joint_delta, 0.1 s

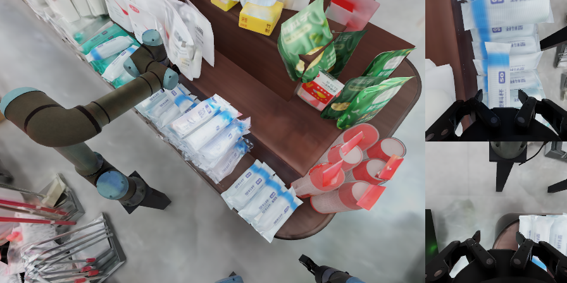R joints 61 -106 133 -117 -90 -29, 352 -428 240, 0 0 -100, 0 100 0, 88. L joints 100 -78 98 -111 -90 -74, 522 616 288, -1 0 -100, -100 9 1, 88. Camera 236 -54 1188, 22 29 -93, 71 -71 -5

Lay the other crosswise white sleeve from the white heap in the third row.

L497506510484500494500
